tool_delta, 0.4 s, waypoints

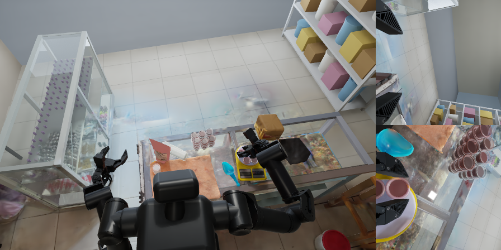R 302 1235 621, -31 87 39, 78 0 63, 43. L -423 1190 631, 20 27 94, 98 0 -21, 103. Camera 1328, -1 84 55, 100 1 0

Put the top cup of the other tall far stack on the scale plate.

R497501506500500500496
